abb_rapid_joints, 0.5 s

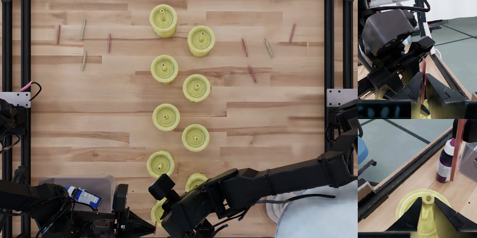R joints 23 118 82 -4 -15 -12, -257 30 114, -52 59 -61, 75 66 0, 9. L joints -46 104 45 51 -39 6, -259 63 178, -12 -99 -12, -97 14 -18, 3. Camera -7 -5 852, 0 0 -100, 0 -100 0
T_ROB_R: MoveAbsJ [23.2,117.8,81.6,-3.7,-14.7,-11.5], vmax, fine, tool0;
T_ROB_R: g_MoveTo 9.4;
T_ROB_L: MoveAbsJ [-45.7,104.4,45.4,51.4,-38.8,6.1], vmax, fine, tool0;
T_ROB_L: g_MoveTo 2.7;

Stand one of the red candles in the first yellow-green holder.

T_ROB_R: g_MoveTo 3.1;
T_ROB_L: MoveAbsJ [-44.7,106.6,47.1,52.2,-37.9,6.2], vmax, fine, tool0;
T_ROB_L: g_MoveTo 0.0;
